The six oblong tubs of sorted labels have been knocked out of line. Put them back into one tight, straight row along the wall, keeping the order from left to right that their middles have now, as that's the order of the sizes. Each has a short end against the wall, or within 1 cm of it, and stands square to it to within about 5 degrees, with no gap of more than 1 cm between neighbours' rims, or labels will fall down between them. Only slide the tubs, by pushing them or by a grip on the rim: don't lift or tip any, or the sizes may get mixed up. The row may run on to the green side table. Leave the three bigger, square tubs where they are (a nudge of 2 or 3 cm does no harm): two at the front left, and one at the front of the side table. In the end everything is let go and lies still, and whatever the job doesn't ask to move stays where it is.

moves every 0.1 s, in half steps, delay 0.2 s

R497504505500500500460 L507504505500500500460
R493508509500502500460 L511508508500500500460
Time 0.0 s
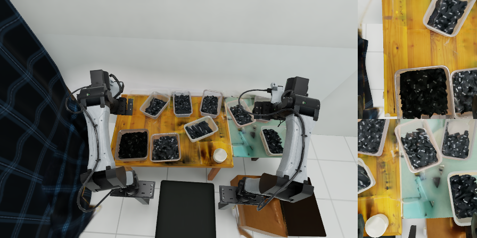C559 R600669355502587550600501494098 L446670362501589545600501497098

R485520523500504502460 L528520520500498498460
R479530534500506502466 L540530532502496498467
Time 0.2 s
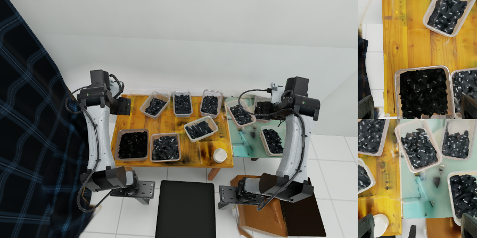C559 R600669355502587550600501494070 L446670362501589545600501496069

R470544551501508504476 L556542548503494495477
R468550564503512504492 L566548560505492495493
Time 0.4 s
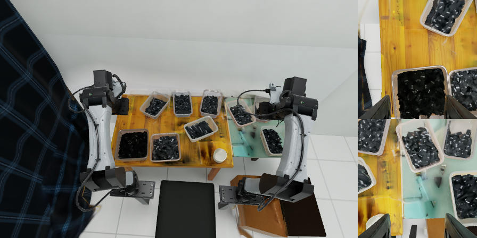C559 R599671356501587549600502495042 L449671363502590544600501495041

R462560577505516503500 L577558573505488493500
R459566586505520505500 L584564582507486493500
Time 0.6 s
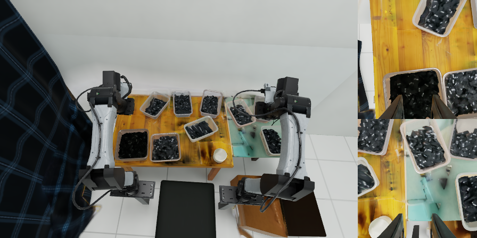C559 R595675359500588548600503496026 L454675365503590543600500494027

R456570594507522505500 L592572591509484492500
R455574598509524505500 L596574594511482492500
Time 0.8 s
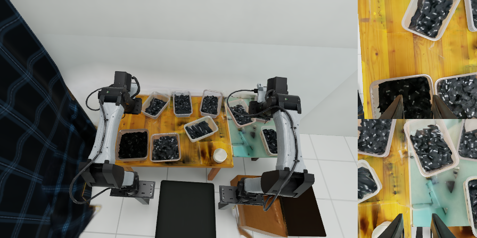C559 R591681363499589546600504495026 L461681369504590542600499493027

R454578601509524505500 L599576597511482492500
R452578601511524506500 L599578599513482490500
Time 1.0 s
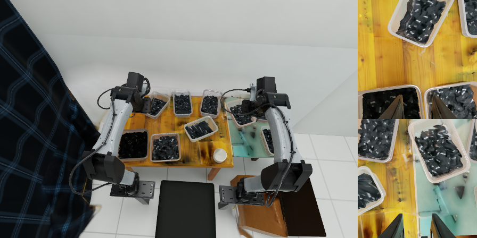C559 R587687370500589545600505492026 L469687375505591542600497494027

R455576598511524506500 L597578596513482490500
R456574594511524506500 L594576590511484490500
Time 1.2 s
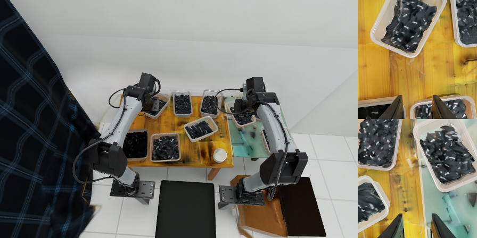C559 R582695376500590544599505488026 L478694381505591542600496496027

R459566586511522506500 L586568581511484492500
R462562579509520505500 L580560578513486492500
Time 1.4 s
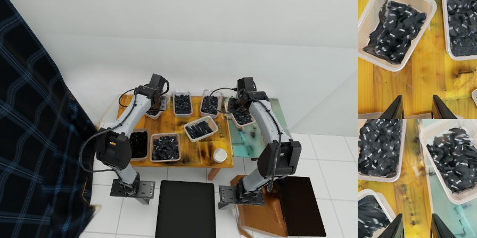C559 R578702383501590544599507485026 L486702387505590542600495498027

R468552566509518505500 L570538572515488492500
R473544559509516503500 L562522569516488489500
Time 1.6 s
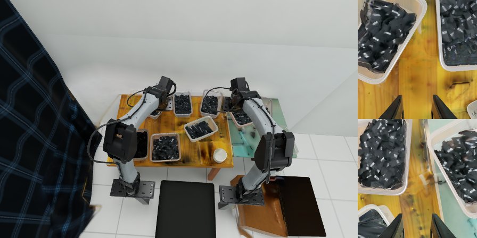C559 R575708388501590545598508481026 L492710392505591541600494501027

R481522548509514503500 L546506557515490492500
R486510541511510502500 L534502545513492494500
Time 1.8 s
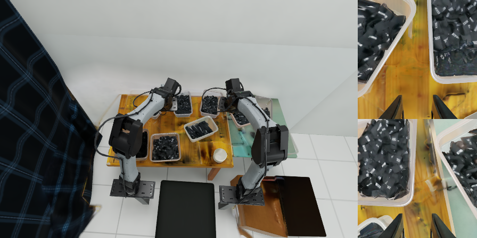C559 R572714392502590544597509479026 L497716395505591542600493502027

R493496532511508502500 L522496533510494496500
R496486527510506500500 L516492524508496497500
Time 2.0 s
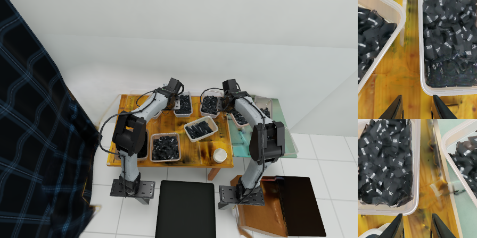C559 R570718394502590544597509477026 L500717399506590544600491504027

R497488521508506501500 L511490520508496497500
R499490518506506499500 L511490516506498499500
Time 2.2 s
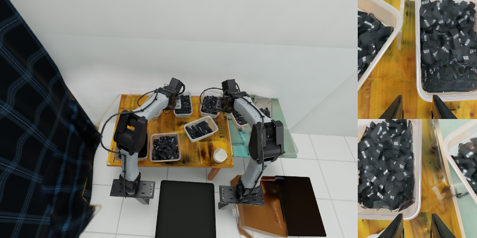C559 R570718395502589545597510476026 L501718400506589545599491505027

R497490517506506499500 L510492515506498499500
R499490516506504499500 L508492515506498499500
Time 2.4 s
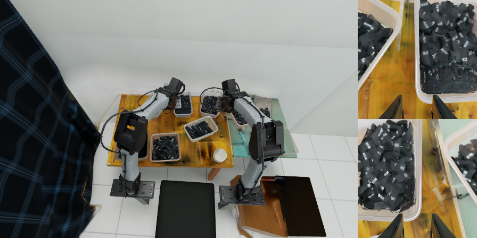C559 R570718396502589545596510476026 L501717400506589545599490505027

R496490515506504499500 L508494511
R498492512 L503498508
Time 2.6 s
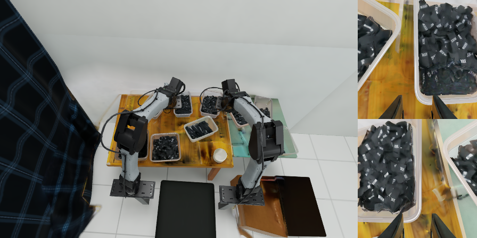C559 R570718396502589546596510475026 L502717401507589546599490505027

R499494508 L503498506
hold
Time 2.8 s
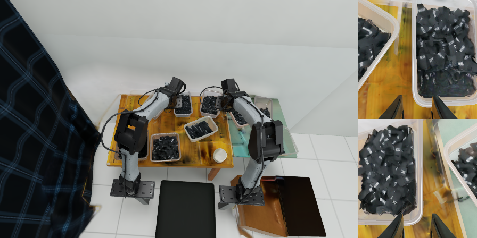C559 R570717397503588547596511474026 L502717402507588547599490505027

hold
hold
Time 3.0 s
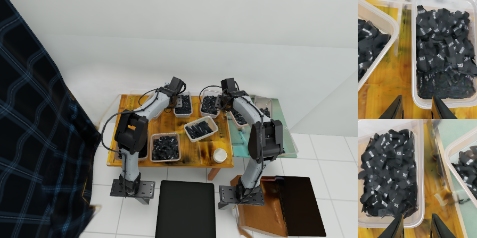C559 R570717398503588548596511474026 L503717402506588547599490506027

hold
R502520498 L497518496
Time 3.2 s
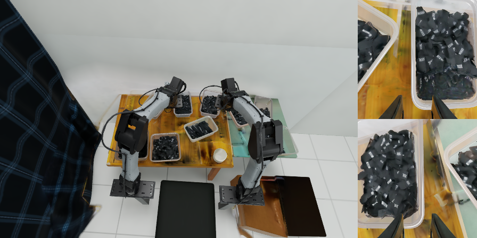C559 R570717398504588548596511473026 L503716402506588548599490506027

R503538495 L497536494
R504564501498498500500 L498564500
R506590501494498499500 L496590501496498503500
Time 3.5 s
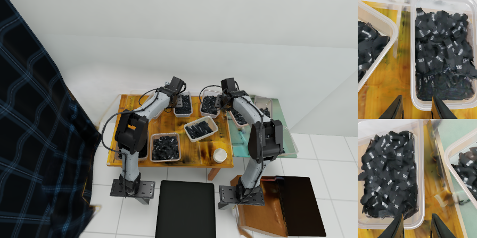C559 R570716399503587549596511474026 L503716403507587549599489506027

R505592505494498499500 L497590509
R503582508 L498582511
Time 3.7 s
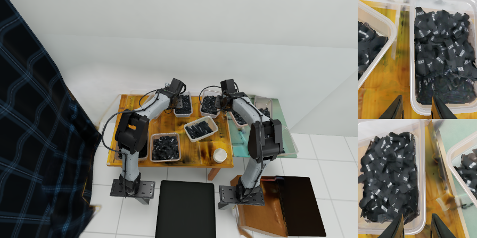C559 R570720400503587549596511474026 L503720403507587549599489506027

R503558508 L498558511
R503544506 L497544509
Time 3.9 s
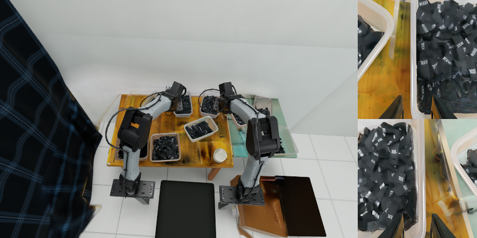C559 R569727400504588547596510473026 L504727404506588548599490506027

R504536499 L494534503
R505534493 L491532497
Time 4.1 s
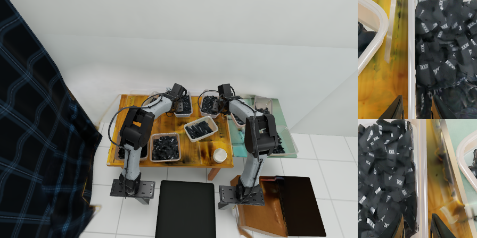C559 R569730402503588548596511473026 L504731406506587548599489506027

R506532487496496499500 L489528492
R508528485494496499500 L486526490
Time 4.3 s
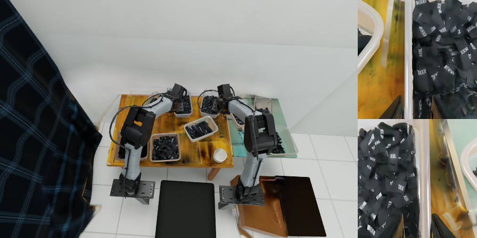C559 R569731404503587549596511474026 L505732407507587549599489506027

R507526483494496499500 L486524486494498503500
R507524483494496499500 L486524486492498503500
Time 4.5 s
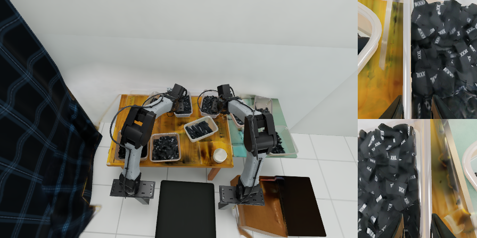C559 R569732404503587550596512474026 L505732407507586550599488506027

R505524481492496499500 L483526484492498503500
R505526481492496499500 L483526484492500503500
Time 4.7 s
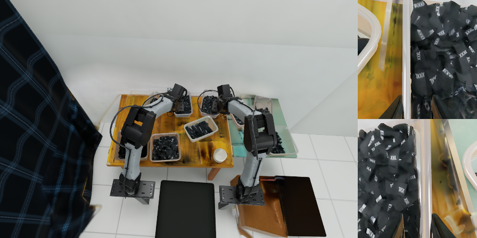C559 R569732404503586550596512474026 L505732407507586550599488506027

R505522483492496499500 L488522486494500503500
R504516487494496501500 L494512491
